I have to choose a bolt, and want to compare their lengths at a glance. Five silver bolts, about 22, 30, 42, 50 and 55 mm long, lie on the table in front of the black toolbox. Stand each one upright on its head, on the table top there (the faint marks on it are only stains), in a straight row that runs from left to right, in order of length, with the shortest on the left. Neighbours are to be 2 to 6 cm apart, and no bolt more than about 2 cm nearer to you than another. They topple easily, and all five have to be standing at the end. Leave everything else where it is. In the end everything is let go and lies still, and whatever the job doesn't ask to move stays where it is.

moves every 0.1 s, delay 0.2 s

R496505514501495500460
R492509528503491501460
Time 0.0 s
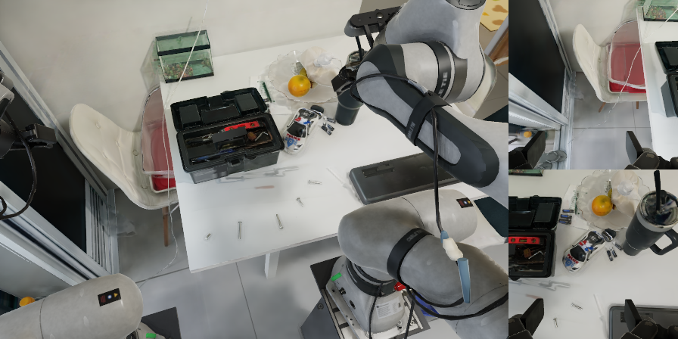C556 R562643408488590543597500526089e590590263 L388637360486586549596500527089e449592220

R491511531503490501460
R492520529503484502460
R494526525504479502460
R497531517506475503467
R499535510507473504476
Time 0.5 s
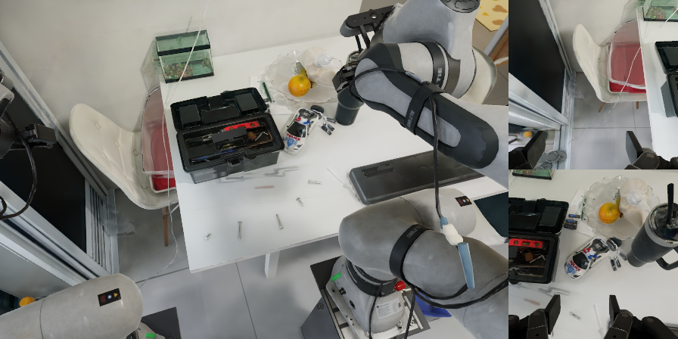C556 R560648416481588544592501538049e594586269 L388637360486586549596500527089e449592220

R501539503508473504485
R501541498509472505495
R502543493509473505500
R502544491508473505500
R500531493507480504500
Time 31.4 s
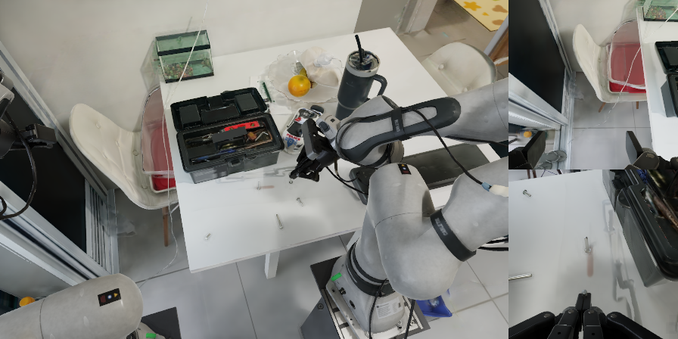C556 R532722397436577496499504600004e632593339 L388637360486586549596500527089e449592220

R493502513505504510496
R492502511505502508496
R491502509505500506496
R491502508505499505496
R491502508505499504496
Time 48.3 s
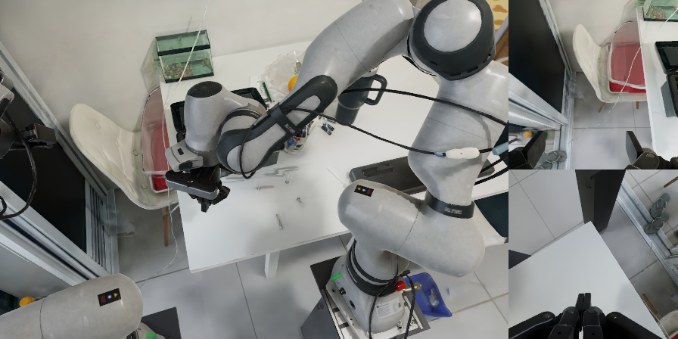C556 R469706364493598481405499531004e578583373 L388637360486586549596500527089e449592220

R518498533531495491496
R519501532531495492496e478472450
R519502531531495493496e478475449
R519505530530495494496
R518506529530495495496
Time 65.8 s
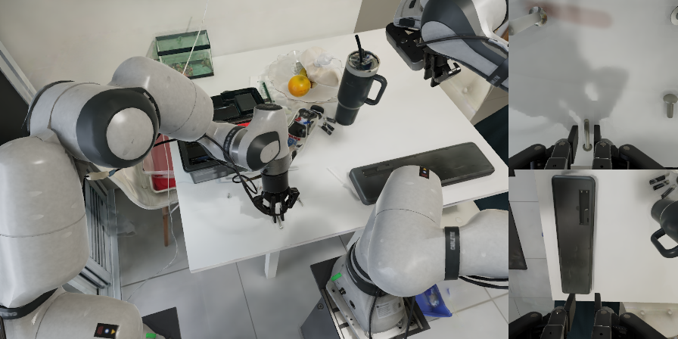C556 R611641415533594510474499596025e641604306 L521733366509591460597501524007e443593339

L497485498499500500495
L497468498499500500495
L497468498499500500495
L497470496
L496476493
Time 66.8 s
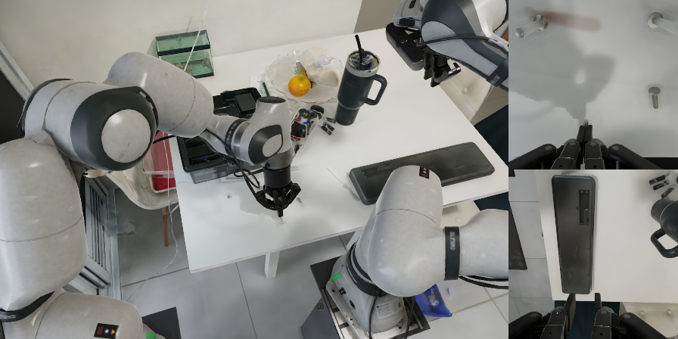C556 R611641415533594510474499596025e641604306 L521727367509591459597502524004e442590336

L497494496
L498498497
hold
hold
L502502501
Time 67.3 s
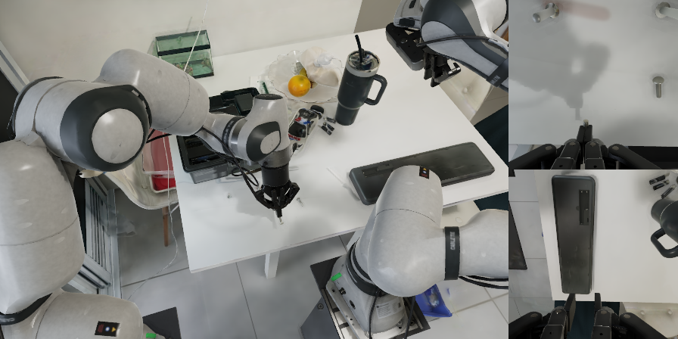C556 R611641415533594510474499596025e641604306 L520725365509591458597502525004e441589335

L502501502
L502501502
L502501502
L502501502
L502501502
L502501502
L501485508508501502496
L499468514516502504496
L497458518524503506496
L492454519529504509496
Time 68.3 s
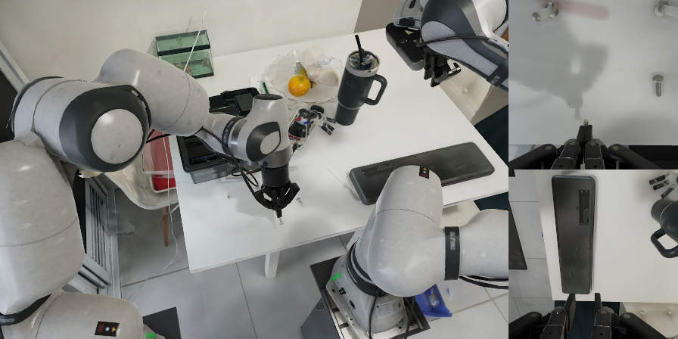C556 R611641415533594510474499596025e641604306 L521723367510592461597500524004e442586332

L489458517531503511496
L487465517532503511496
L486473519532502510496
L486478520531502508496
L488482520531501507496
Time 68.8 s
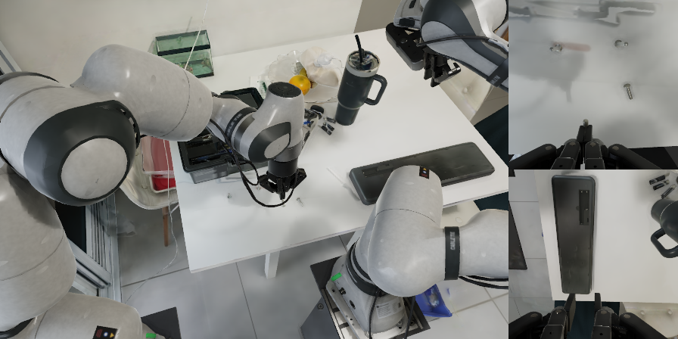C556 R611641415533594510474499596025e641604306 L521708376500600498598500517004e444575317

L489484520530501506496
L492487520530501505496
L494488519530502504496
L496491518530502503496
L498493517530502503496
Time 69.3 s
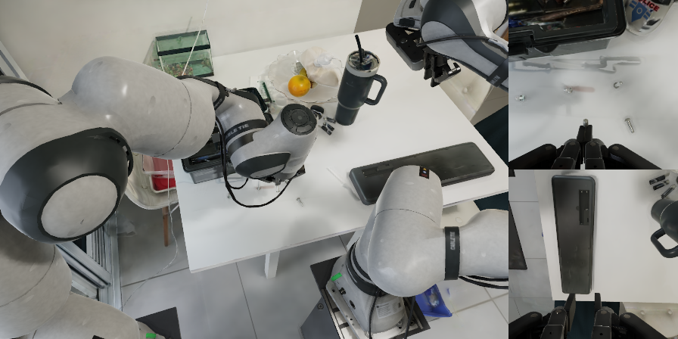C556 R611641415533594510474499596025e641604306 L518704383493595530599502514004e445572308

L499496517529502502496
L500498517529502501496
L500502518529502501496
L501507518529502501496
L503514517529502501496
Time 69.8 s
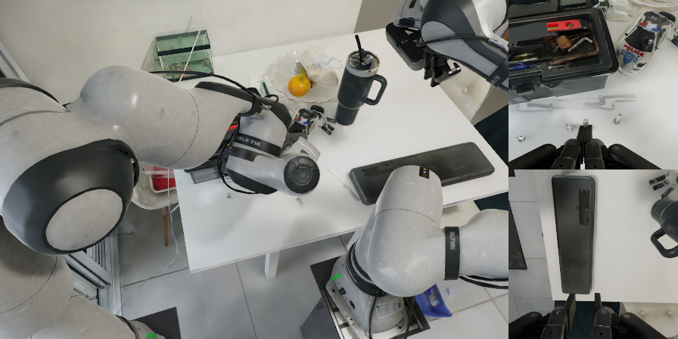C556 R611641415533594510474499596025e641604306 L516702390492578562599502510004e448572307

L505519517529502500496
L507528515530503499496
L508535514530504499496
L510540509523504498496
L512541505515503497496
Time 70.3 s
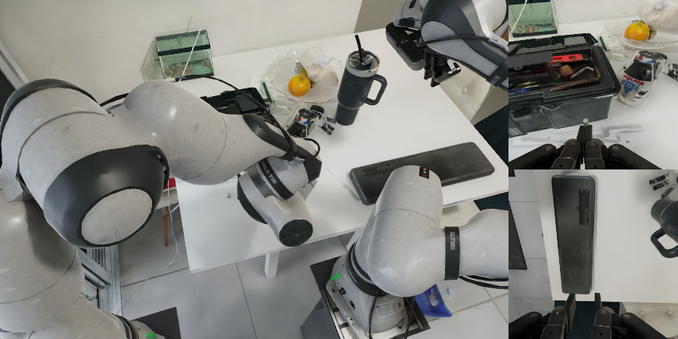C556 R611641415533594510474499596025e641604306 L514709396491548587600504508004e457579312

L513536504509502496496
L514527507507502496496
L514521508506502496496e512524522
L514516507506502496496e508522521
L513513505505502495496
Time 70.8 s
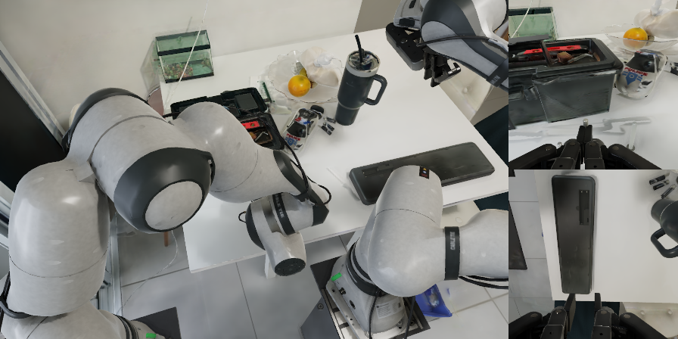C556 R611641415533594510474499596025e641604306 L514721395492540591600504507004e465587319

L512512504503502495496
L511512504503502495496
L511509504503502495496
L511509503503502495496e497514517
L511509502503502495496e495514519
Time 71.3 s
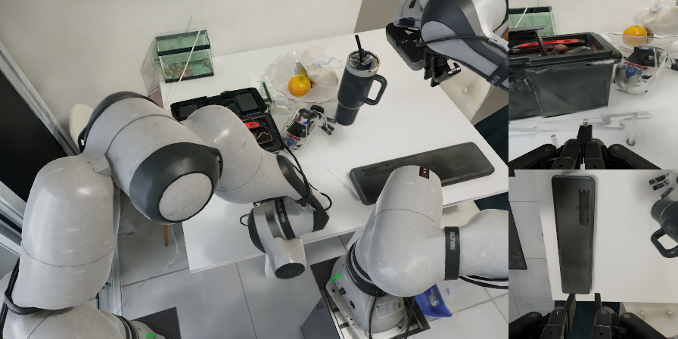C556 R611641415533594510474499596025e641604306 L515725396492539592600504507004e467591324

L510508503502502495496
L509508503502502496496
L510506504502502496496
L511504502502502496496e499509510
L511504501502503496496
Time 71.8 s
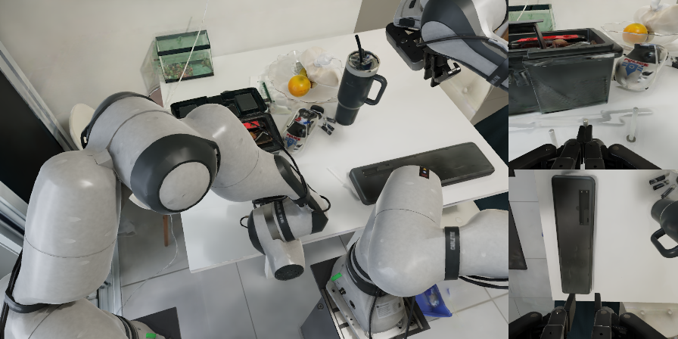C556 R611641415533594510474499596025e641604306 L515727396492539592600503508004e466594327

L510504502502503496496
L509504502502502497496
L509504501502502497496
L508504501502502497496
L506504500501501497496
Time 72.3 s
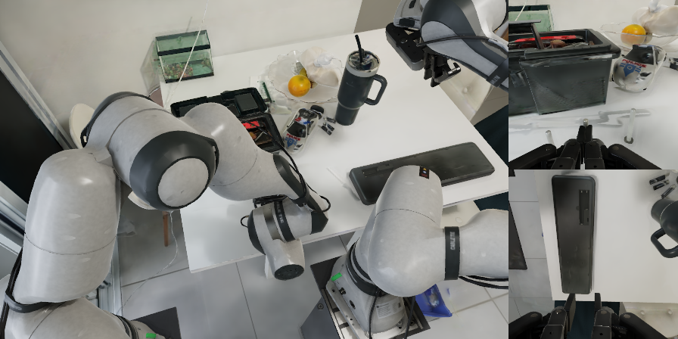C556 R611641415533594510474499596025e641604306 L516727396493538592600502506004e465594328

L503504500
L501504499
L500504499
L499504499
L499504498
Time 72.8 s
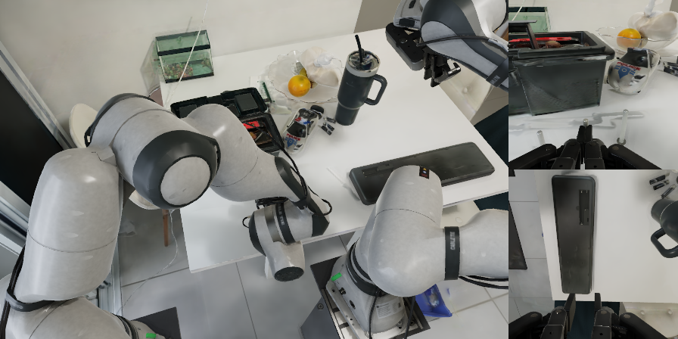C556 R611641415533594510474499596025e641604306 L518727397495536593600500505004e466596329

L499504498
L499504498
L499504498
L499504498
L499504498
L499504498499500500521
L499504498499500500521
L499503499499500500519
L500496502501500500509
L502489505
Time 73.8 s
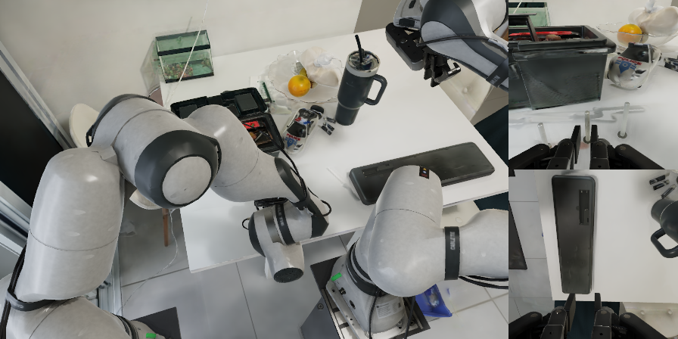C556 R611641415533594510474499596025e641604306 L517730395495539592600500506025e466596330

L503487506
L502488504
L500490502
L499492500
L498495499
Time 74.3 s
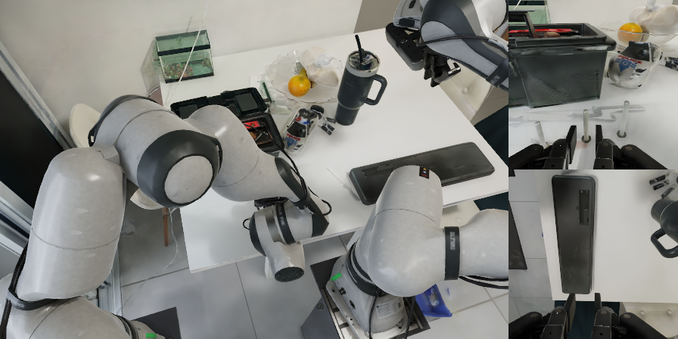C556 R611641415533594510474499596025e641604306 L518729397495538593600499506025e466597330

L497497498
L498495490
L499492484
L500469484496499501500
L500447486493496501500e471457472
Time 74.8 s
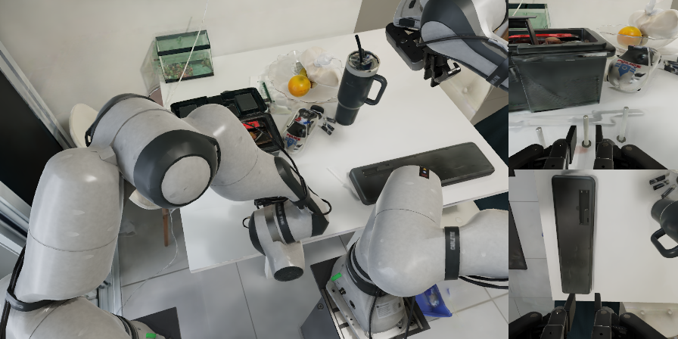C556 R611641415533594510474499596025e641604306 L518727395496537593600499505025e463592327

L502437489486493500500e461448465
L502435493480490499500
L503446495476489497500
L506458495474488496500
L512471494473489495500
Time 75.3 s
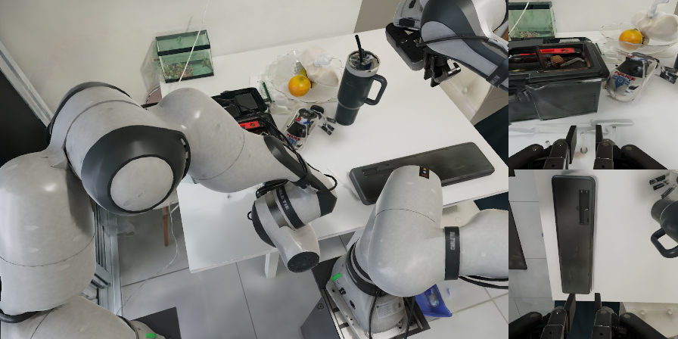C556 R611641415533594510474499596025e641604306 L520709392489551585599500513025e456582320

L517482493473489494500
L521491494473489492500
L524496494472489491500
L526502494472489490500
L528505495472489490500
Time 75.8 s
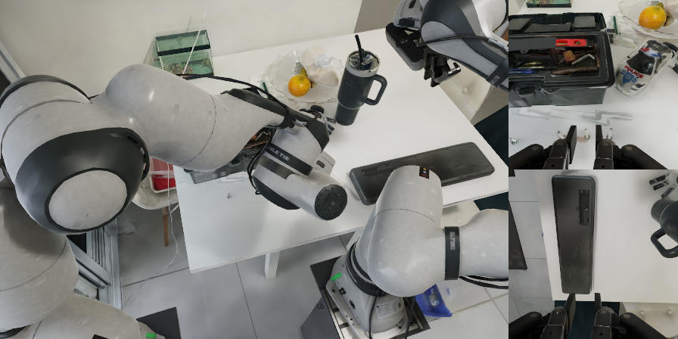C556 R611641415533594510474499596025e641604306 L522700389481577561596501529025e448575314

L531512494472489488500
L533518493472489487500
L534525492472488486500
L535530492472488486500
L535538490472488485500
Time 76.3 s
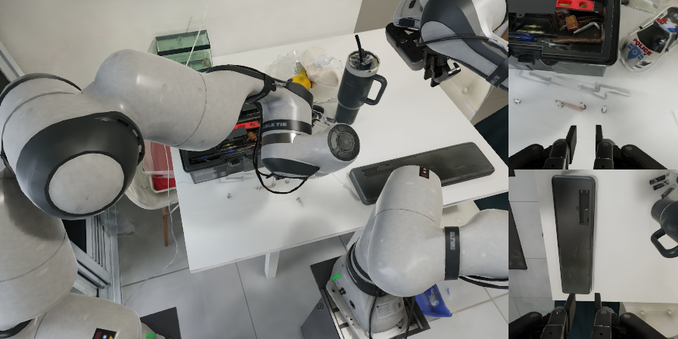C556 R611641415533594510474499596025e641604306 L528701386483592536591501540025e446578320

L534542489473489485500
L529536491479491487500e501533538
L527534493484494489500e503529530
L524529494489496491500
L521525495492497493500
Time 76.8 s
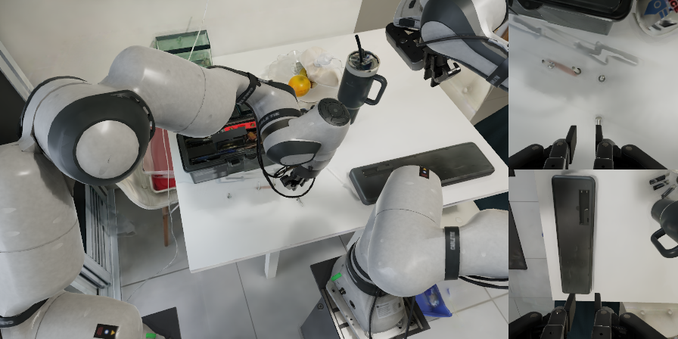C556 R611641415533594510474499596025e641604306 L534714381492599509586502551025e446586331

L518522496493497494500
L517519498494497495500
L516516500495497496500
L516515500495497496500
L516514500496497496500
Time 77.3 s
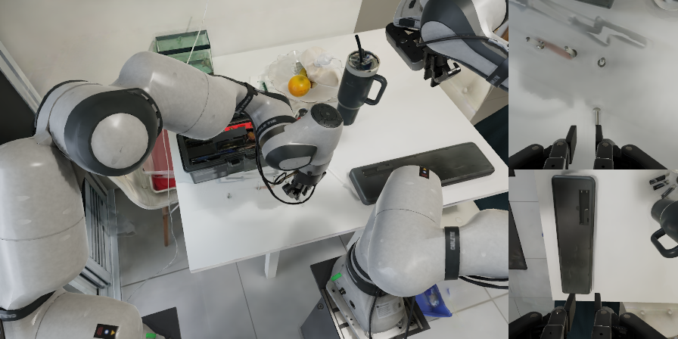C556 R611641415533594510474499596025e641604306 L536720379495600504585502552025e446590335

L515514500496497496500
L515514500496497496500
L514512502496497496500
L513509503497497496500
L513507503497497497500
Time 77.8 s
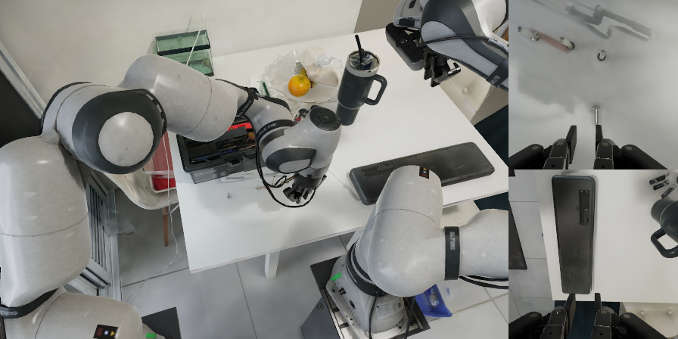C556 R611641415533594510474499596025e641604306 L536723378496600502585503552025e447592337

L512505503498497497500
L512504503498497497500
L512504503498497497500
L510504503498497498500
L507504502
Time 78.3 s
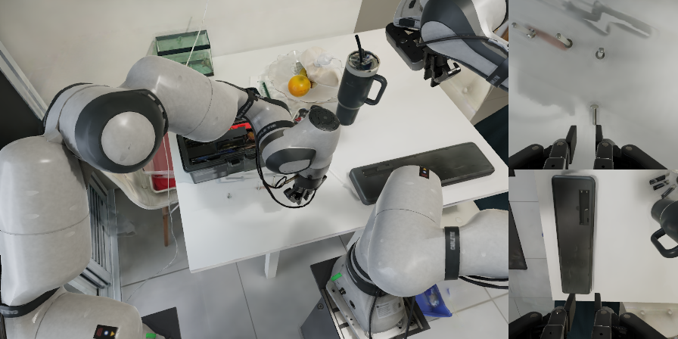C556 R611641415533594510474499596025e641604306 L538724378497600501585502553025e447593338

L504503501
L502501500
hold
hold
L498498500
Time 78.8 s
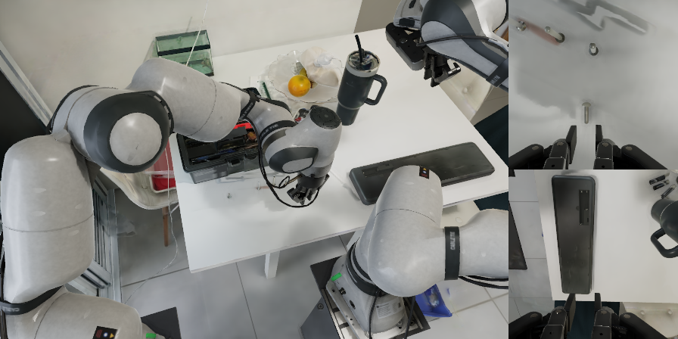C556 R611641415533594510474499596025e641604306 L540726378499600499584502555025e448595339

L498499500
L498499500
L498499500
L498499500
L498499500
L498499500
L495503503
L492507506500501500500
L492512506
L494515505
L497516502
L499517500
L501516500
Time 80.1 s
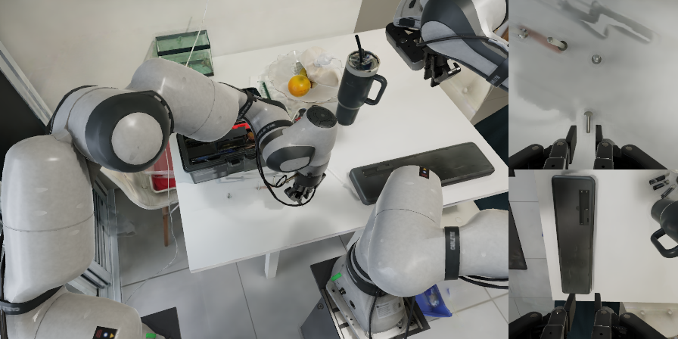C556 R611641415533594510474499596025e641604306 L538728380498600499583502556025e448596339

L501514500501503499500
L502513501501503500500
L501512501502503500500
L502511502502503500500
L502511502502503500500
